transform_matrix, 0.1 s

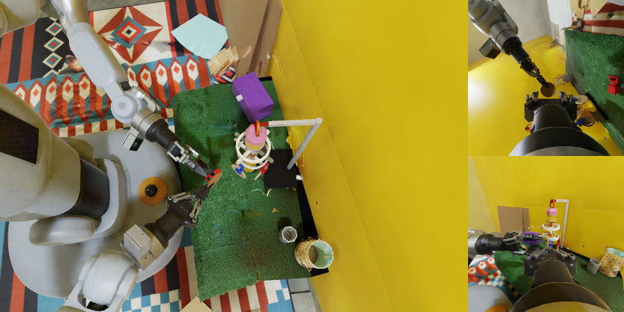R 397 -75 189, 74 58 -34, 62 -78 0, 2. L 394 -45 192, 63 -78 -2, 26 24 -94, 67. Camera 422 -247 848, 7 34 -94, 98 -19 0
right matrix: 0.270 0.620 0.737 0.397 0.215 -0.784 0.582 -0.075 0.939 0.001 -0.345 0.189; gripper: 0.002
left matrix: -0.736 0.255 0.627 0.394 -0.581 0.235 -0.779 -0.045 -0.346 -0.938 -0.025 0.192; gripper: 0.067

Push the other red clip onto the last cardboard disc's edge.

right matrix: 0.268 0.622 0.736 0.388 0.212 -0.783 0.584 -0.094 0.940 -0.001 -0.342 0.190; gripper: 0.000
left matrix: -0.772 0.140 0.620 0.383 -0.546 0.355 -0.759 -0.027 -0.326 -0.924 -0.198 0.192; gripper: 0.070
